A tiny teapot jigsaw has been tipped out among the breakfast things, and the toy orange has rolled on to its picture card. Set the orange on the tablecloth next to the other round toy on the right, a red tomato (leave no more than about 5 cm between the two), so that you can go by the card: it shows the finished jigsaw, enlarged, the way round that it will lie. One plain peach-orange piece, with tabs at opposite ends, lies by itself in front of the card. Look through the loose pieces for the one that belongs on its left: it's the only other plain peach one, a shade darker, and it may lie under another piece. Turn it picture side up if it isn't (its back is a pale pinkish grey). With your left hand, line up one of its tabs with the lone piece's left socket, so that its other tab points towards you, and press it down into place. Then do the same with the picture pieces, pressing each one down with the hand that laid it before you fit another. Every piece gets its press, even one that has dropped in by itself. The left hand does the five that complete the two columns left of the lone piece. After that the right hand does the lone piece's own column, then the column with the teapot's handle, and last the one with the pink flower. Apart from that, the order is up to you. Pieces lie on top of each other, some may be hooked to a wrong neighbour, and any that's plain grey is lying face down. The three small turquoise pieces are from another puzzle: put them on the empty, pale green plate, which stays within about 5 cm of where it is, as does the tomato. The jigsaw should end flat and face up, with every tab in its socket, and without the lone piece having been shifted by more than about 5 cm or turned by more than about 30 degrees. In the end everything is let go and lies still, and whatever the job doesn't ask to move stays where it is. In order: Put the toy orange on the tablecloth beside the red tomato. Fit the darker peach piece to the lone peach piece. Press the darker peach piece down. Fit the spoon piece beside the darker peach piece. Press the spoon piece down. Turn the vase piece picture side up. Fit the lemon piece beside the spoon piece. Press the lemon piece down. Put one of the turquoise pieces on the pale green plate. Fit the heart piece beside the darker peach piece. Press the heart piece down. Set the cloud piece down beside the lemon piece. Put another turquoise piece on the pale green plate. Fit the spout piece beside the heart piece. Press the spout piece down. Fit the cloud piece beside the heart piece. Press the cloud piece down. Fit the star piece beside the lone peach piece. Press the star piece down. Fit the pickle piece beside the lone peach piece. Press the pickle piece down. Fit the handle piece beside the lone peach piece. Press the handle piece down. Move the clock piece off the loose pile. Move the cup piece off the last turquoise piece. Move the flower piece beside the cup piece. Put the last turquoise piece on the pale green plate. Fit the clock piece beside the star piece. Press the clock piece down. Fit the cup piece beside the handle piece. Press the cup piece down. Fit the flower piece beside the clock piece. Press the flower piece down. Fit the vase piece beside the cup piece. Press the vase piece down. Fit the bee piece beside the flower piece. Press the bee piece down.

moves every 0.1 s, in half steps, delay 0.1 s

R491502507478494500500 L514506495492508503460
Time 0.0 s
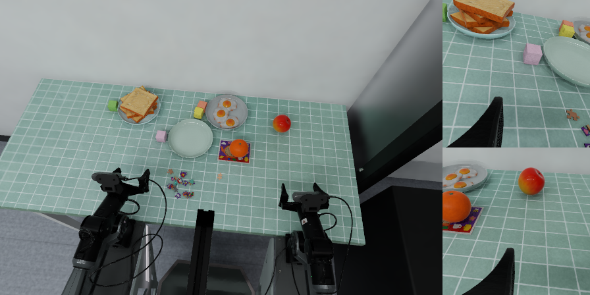C563 R569719329500538593600498501100 L430718341519540590598481488100

R483504514454490499500 L525510491486518503460
R471500527441482498500 L541516486475528507460
R461498536441478496500 L551516483469532509462
R454504541447476495500 L558516480461540516475
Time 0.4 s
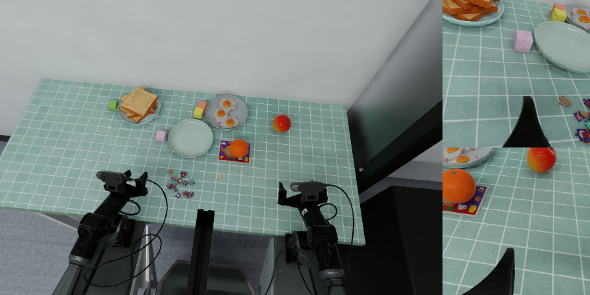C563 R567720331495559580600498507100 L434721340526548584596482480048

R450506541451476495500 L566520477454544523490
R444508548455476492500 L576524474450550527500
R439510554457476490500 L582526474449552531500
R439510556461480490500 L580526474457548534500
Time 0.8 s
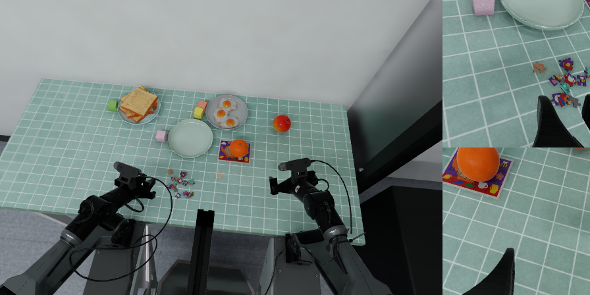C563 R558721338487579559598499522100 L444726335538571559590486459031

R441512554467482489500 L574526475463544536500
R439512558471482489500 L574526477469542535500
R436514561473482489500 L576528476471542535500
R438514560475484490500 L576528474475540533500
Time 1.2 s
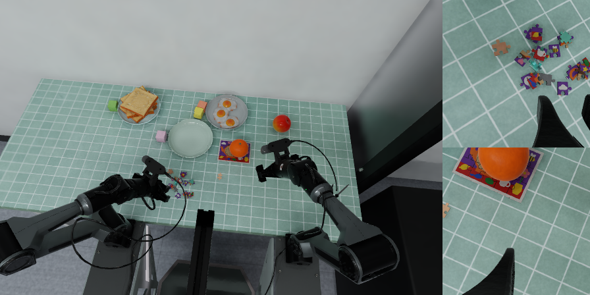C563 R549723346486589543595500532100 L455730331535587535581492441031

R441512556479486492500 L574528475481538532500
R441512556483488492500 L564526478487532527500
R437514556483488492500 L557522482490526523500
R441514552487490491500 L547518485492520519500
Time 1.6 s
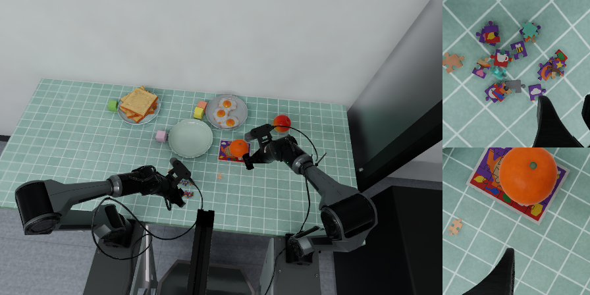C563 R537725357487595530591500540100 L468735327523596516566497425031

R450514547489492493500 L543516486494516517500
R456512543491494493500 L527510491497510510500
R458512540491494493500 L514506497499506506500
R465512534493496495500 L504502500
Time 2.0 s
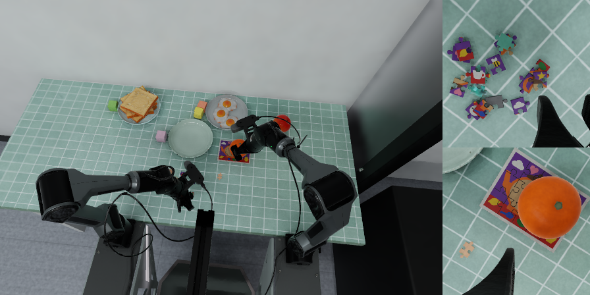C563 R529727365488596524590500544100 L474738325517598512560499420031

R473510527493496495500
R485508516
R495504509
hold
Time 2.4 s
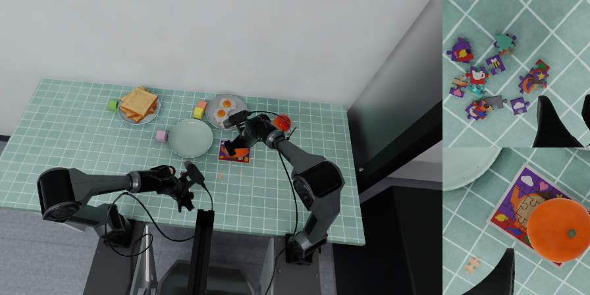C563 R524729370490597521588499547100 L474738325517598512559500419031

hold
hold
hold
hold
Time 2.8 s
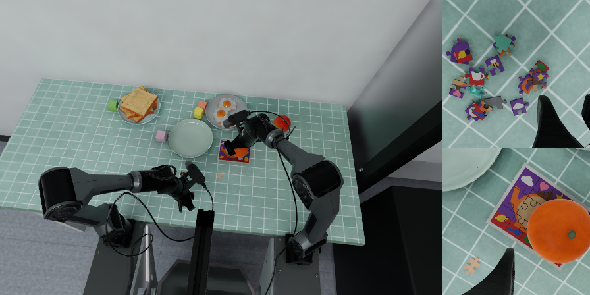C563 R524729370490597520588499547100 L474738325516598511559500419031

hold
hold
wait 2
R495514507502502502500
R491530515504502504500
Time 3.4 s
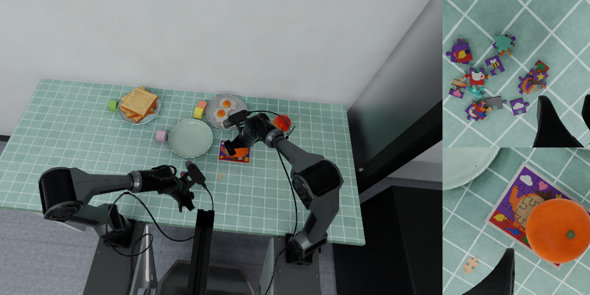C563 R524729370491598520588499547100 L474738325516598511559500419031

R491528515504502504500
R493532513
R495532509
R497534506
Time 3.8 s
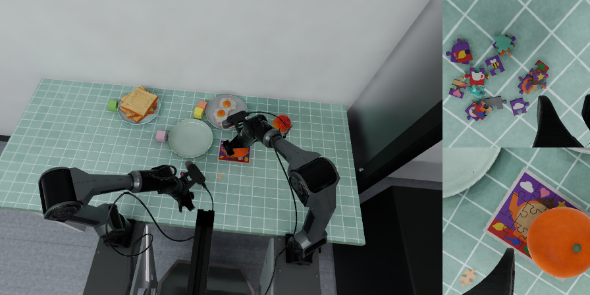C563 R523733372490597521589499546100 L474738325516598511559500419031

R497530506
R498524504
R498520504
R498520504
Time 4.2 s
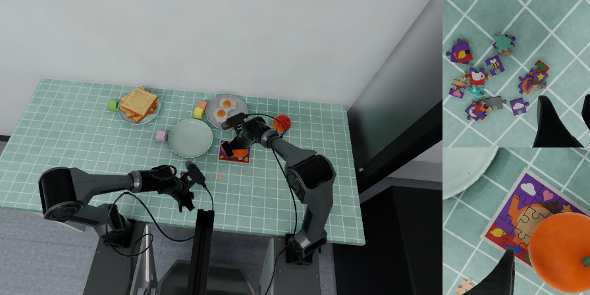C563 R522737373490597521589499546100 L474738325516598511559500419031

R498522504
R498524504
R498518502
R500512502
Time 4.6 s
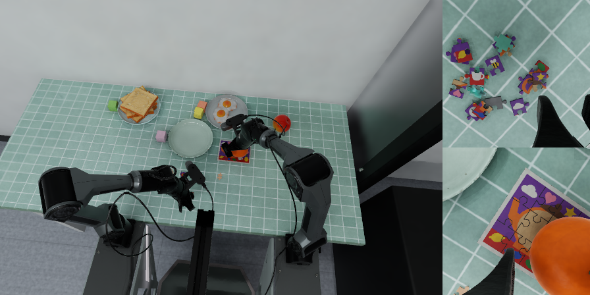C563 R522740374490597521589499546100 L474738325516598511559500419031

R500506500
R500504500
R500504500
R500504500
R502504500
hold
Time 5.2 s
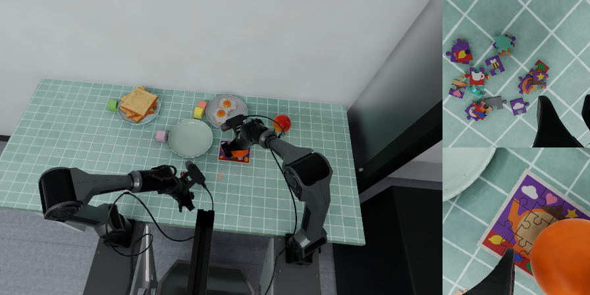C563 R522741374490597522589499546100 L474738325516598511559500419031

hold
hold
hold
R500500500500500500495
R498500500500498500495
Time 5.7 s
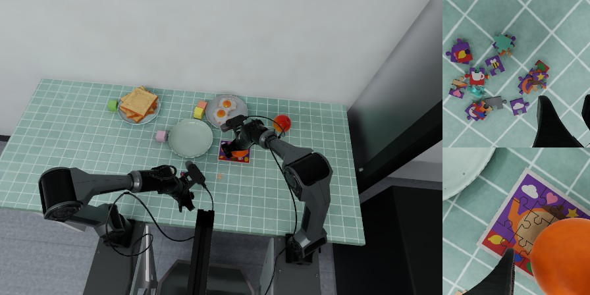C563 R522741374490597522589499546099 L474738325516598511559500419031

R500500498500500500492
R500500500500500500492
R500500500500500500492
R500498500502500500492
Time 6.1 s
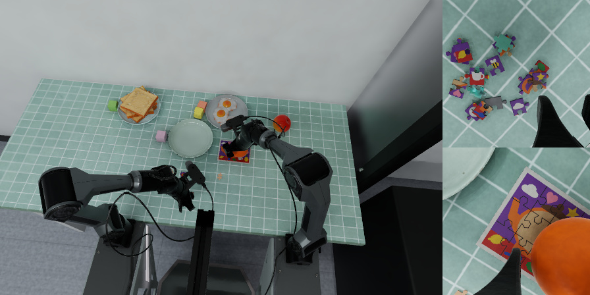C563 R522741374490597522589499546088 L474738325516598511559500419031

R500498500502500500492
R500498500500500500492
R500498500500500500492
R500498500500500500492
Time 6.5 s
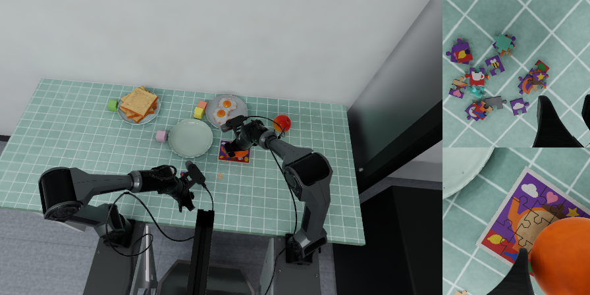C563 R522742374490597522589499546079 L474738325516598511559500419031

R500498500500500500492
R500498500500500500492
R500498500500500500492
R500498500500500500492
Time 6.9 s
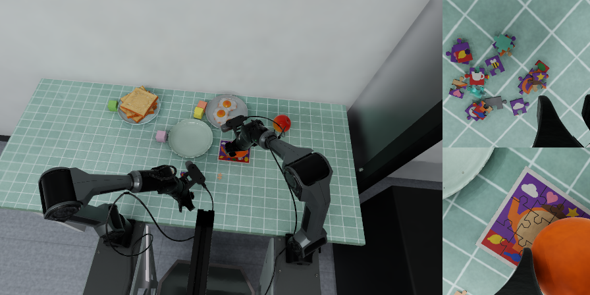C563 R522742374490597522589499546072 L474738325516598511559500419031

R500498500500500500495
R500498500500500500506
R500490500
R500482500
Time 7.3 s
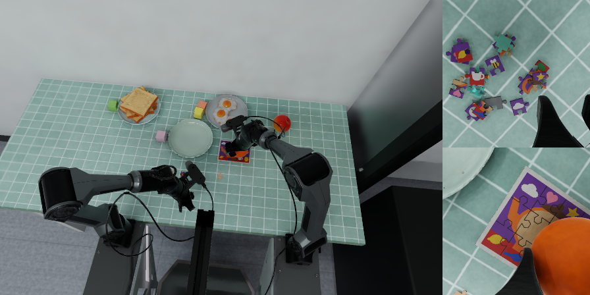C563 R522742374490597522589499546071 L474738325516598511559500419031

R500462500
R498442502
R498450504
R498468502
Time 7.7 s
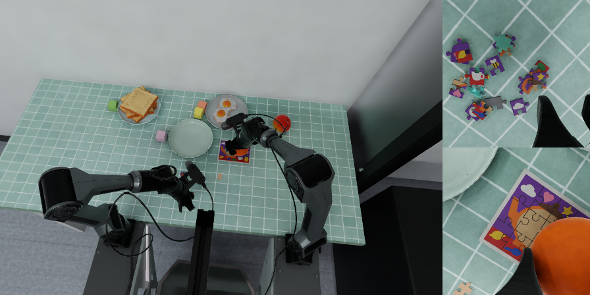C563 R522738373490597521589499546071 L474738325516598511559500419031

R500486500
R500492500
R498492502
R498492502
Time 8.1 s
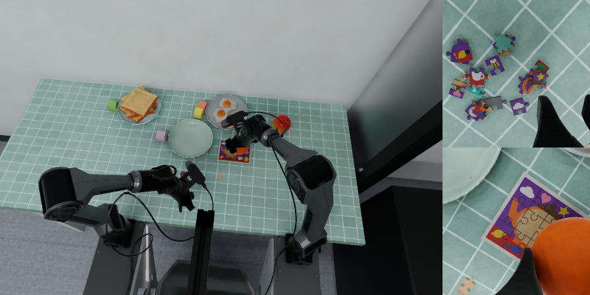C563 R522735374490597521589499546071 L474738325516598511559500419031

R498494502
R498496500
hold
hold
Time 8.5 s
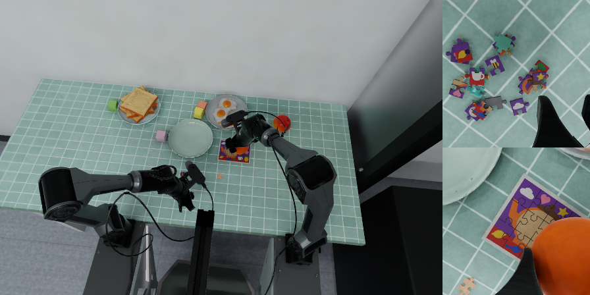C563 R522734374490597522589499546071 L474738325516598511559500419031

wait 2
R519486512500520500500
R539472524500540500500
R566472542500572500500
R592480555500594500500
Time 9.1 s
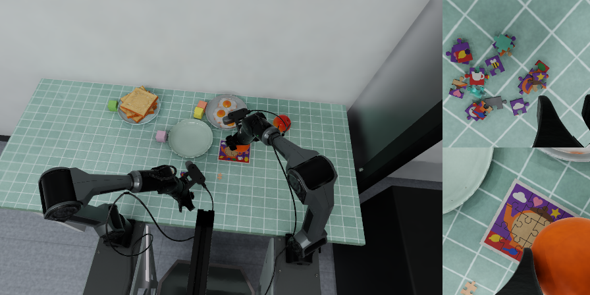C563 R523733375491597522592499540071 L474738325516598511559500419031

R609500562498608502500
R613518563498612500500
R600542552496598500500
R583556542496582498500
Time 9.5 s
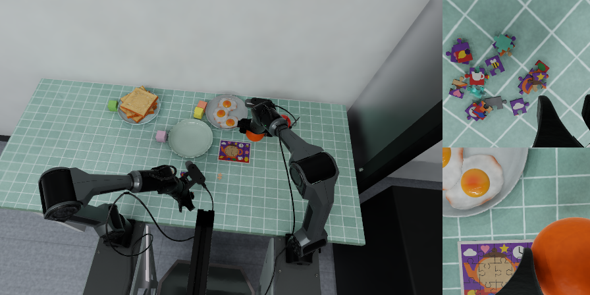C563 R539730386505597525598500479071 L474738325516598511559500419031

R553562523496550498500
R529562511496524498500
R512550503498508498500
R508542501
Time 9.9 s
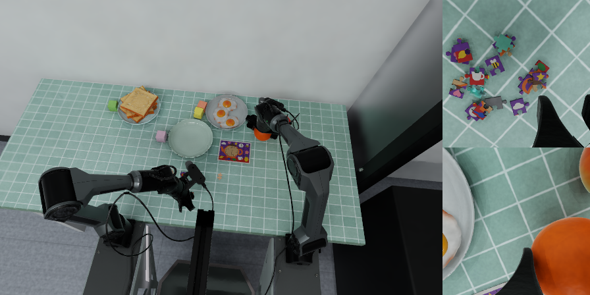C563 R546736389512597521588499453071 L474738325516598511559500419031

R508532499
R508526499
R508522499
R508520499
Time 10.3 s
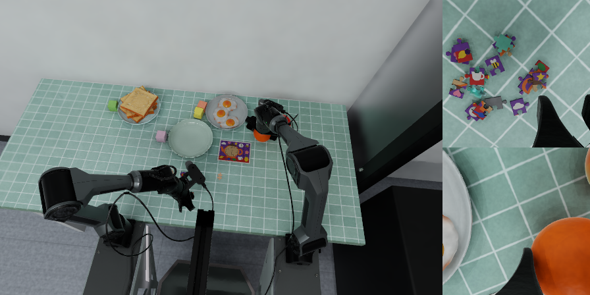C563 R546739390512597522588500453071 L474738325516598511559500419031

R508520497
R508520497
R508516497
R506510499
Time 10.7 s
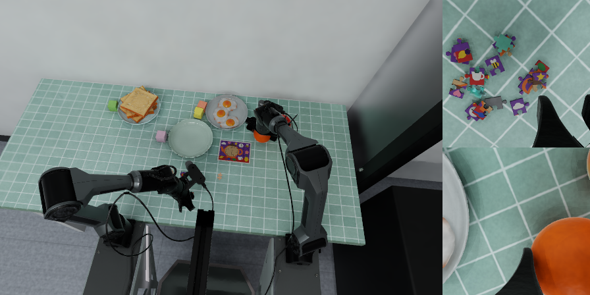C563 R547741390513597521588499453071 L474738325516598511559500419031

R504504500
hold
hold
hold
R500498500500500500529
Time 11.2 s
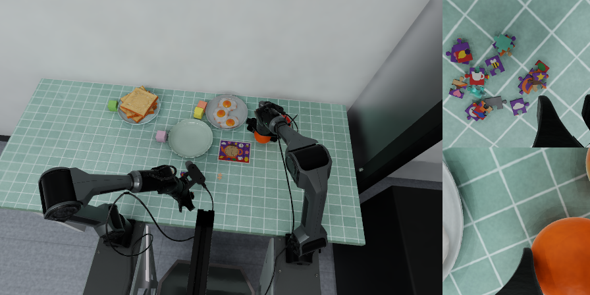C563 R547742390513597520588498452071 L474738325516598511559500419031

R500498500500500500529
R500498500500500500518
hold
hold
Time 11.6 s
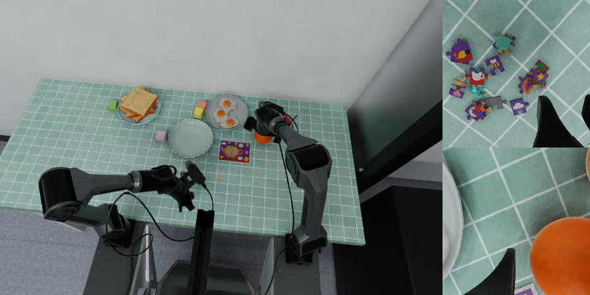C563 R547742390513597520588498452099 L474738325516598511559500419031

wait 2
R497476494
R493452489
R490418479
R485394475
R484418479
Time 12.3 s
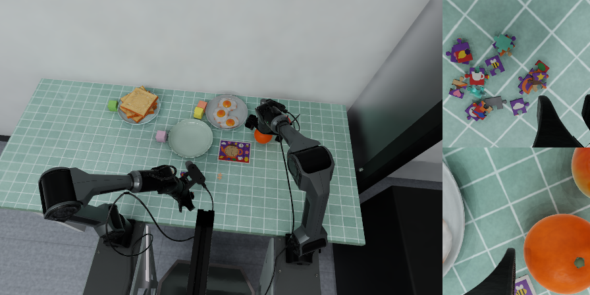C563 R548735388514597521587498451099 L474738325516598511559500419031

R484452485
R487482491
R489490495
R488490497
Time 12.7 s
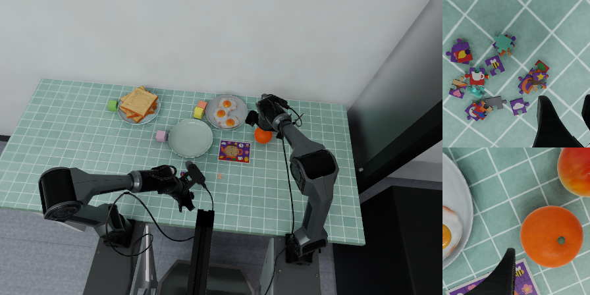C563 R547728387514597521587498451099 L474738325516598511559500419031

R488490497
R490492497
R494494499
R498496500
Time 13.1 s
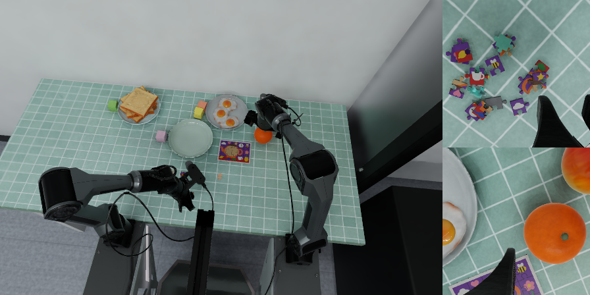C563 R546727387513597521588498452099 L474738325516598511559500419031

hold
hold
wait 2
L490500521498488502500
L478500540495476507500
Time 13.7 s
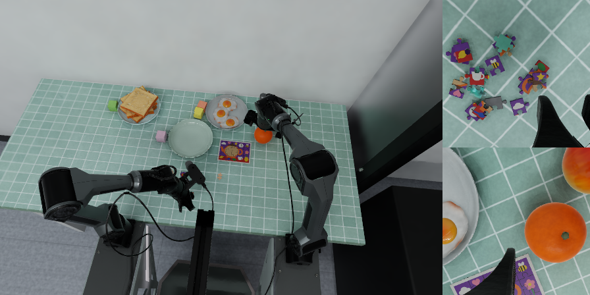C563 R546727387513597521588498452099 L474738325516598511559500419031

L459506572489456511500
L445512594485444514500
L438520603481436514500
L438524605481434512500
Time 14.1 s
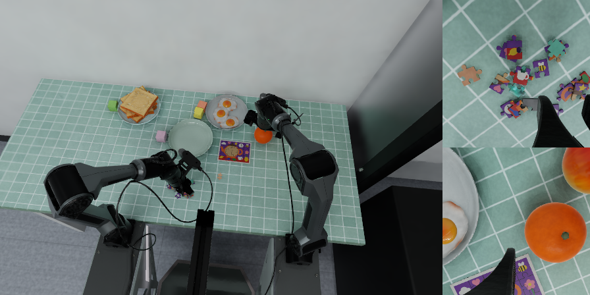C563 R546727387513597521588498452099 L467739337507599510576501435031

L448526588483444508500
L457524571484452506500
L470524537488470503500
L479522512492484501500
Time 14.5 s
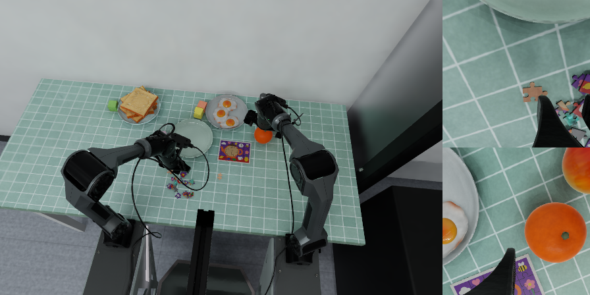C563 R546727387513597521588498452099 L459743352500600503591501459031

L486520497496492498500
L489518493
L493514493
L498510496
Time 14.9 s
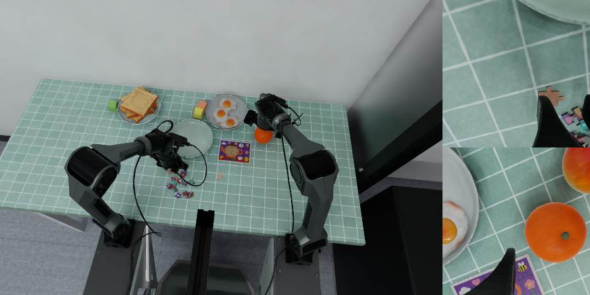C563 R546727387513597521588498452099 L456745352499600501593501463031

L498506498
L498504498
L500504496
L500504496
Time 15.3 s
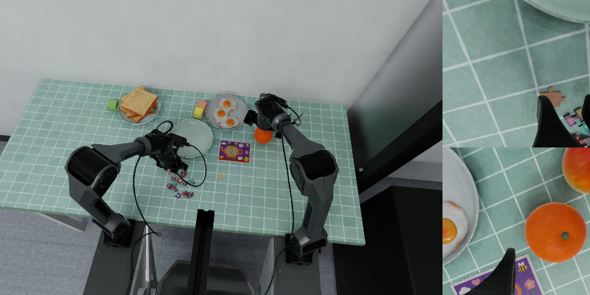C563 R546727387513597521588498452099 L456746352499600501593501464031

L500504498
hold
hold
hold
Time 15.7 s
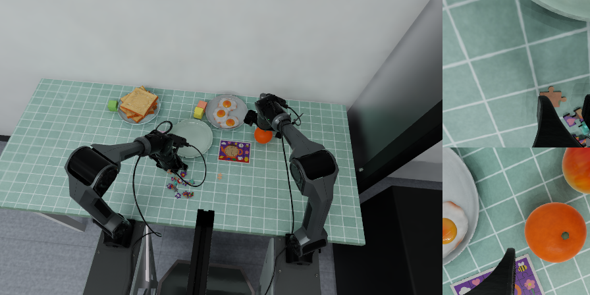C563 R546727387513597521588498452099 L456746352500600500594500465031

hold
L496506496
L493510495
L494510497
L494510499
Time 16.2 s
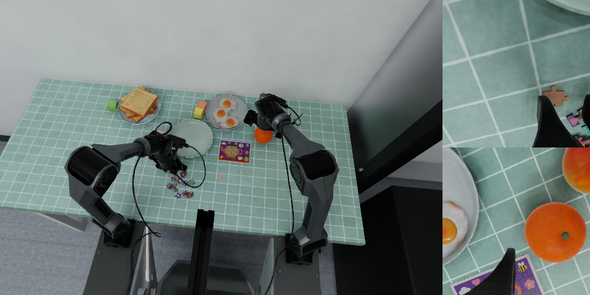C563 R546727387513597521588498452099 L456747351500600500594500465031

L494510499
L494512499
L494514499
L496510498
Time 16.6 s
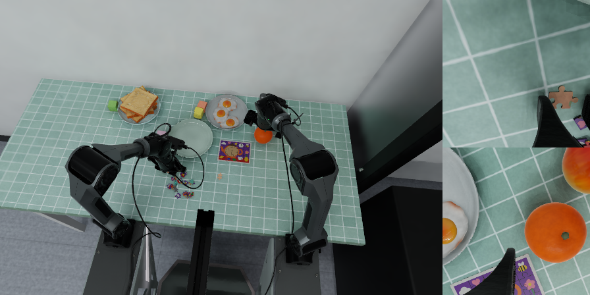C563 R546727387513597521588498452099 L455749351500600500594500465031

L500506500
L500504500
L500504500
L500504500
L500504500
L500504500
L500504500
L500504500
L500504500
L500504500
L500504500
L500504500
L500504500500500500491
L500504500500500500491
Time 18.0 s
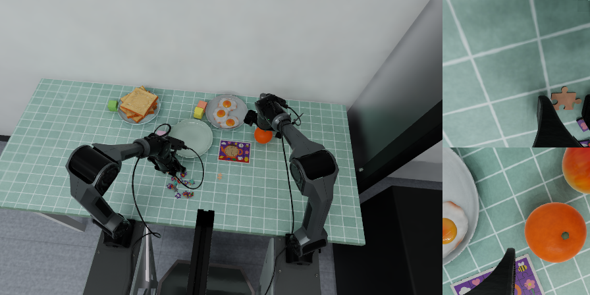C563 R546727387513597521588498452099 L454750351500600500594500465029

L498504500500500502494
L498504498
L498504498
L498504498
L498500500
L498494500
L498484498
L498474498
L498462498
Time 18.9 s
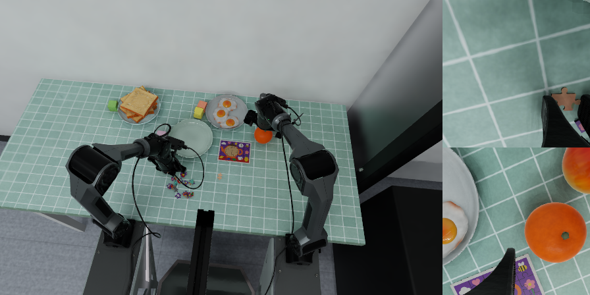C563 R546727387513597521588498452099 L455750351501600500594499466023

L500452502
L503456506
L503468506
L502476504
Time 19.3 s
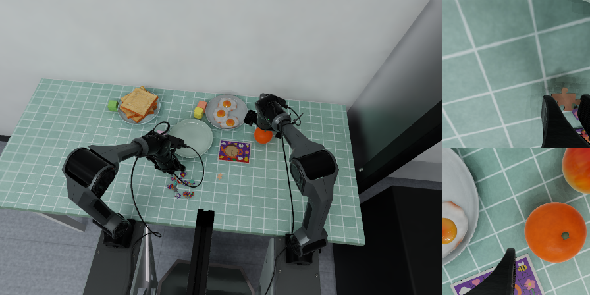C563 R546727387513597521588498452099 L454746350499600499594500465023

L502478504
L504478504
L505480506
L502484504
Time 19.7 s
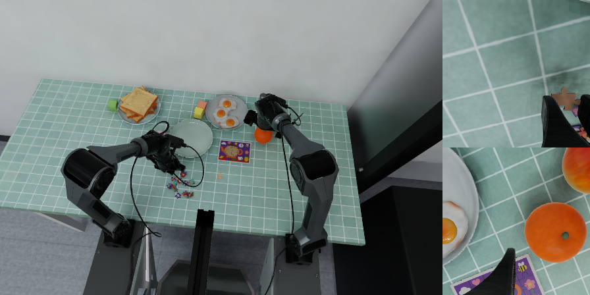C563 R546727387513597521588498452099 L454745350500600499594500465023

L500490502
L500496500
hold
hold
